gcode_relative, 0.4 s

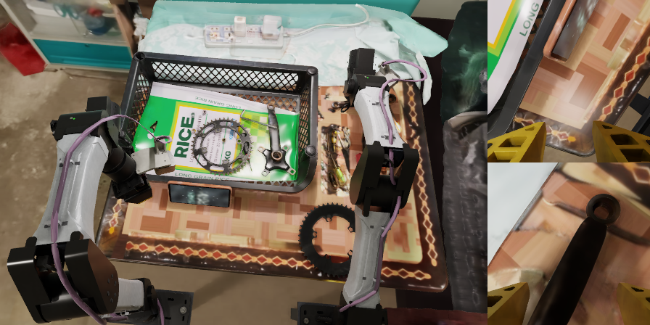R 596 -313 29, 40 -47 -79, -75 -66 2, 66. L 250 253 136, -5 -20 -98, -86 -48 15, 35. Camera 27 19 868, 38 1 -92, 8 -100 2

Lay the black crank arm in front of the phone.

T1 G91 G1 X0.1 Y0.1 Z-8.7 A0.0 B0.0 C0.0 S64.5
T2 G91 G1 X-18.2 Y52.5 Z-1.8 A-0.6 B-5.7 C16.9 S36.3
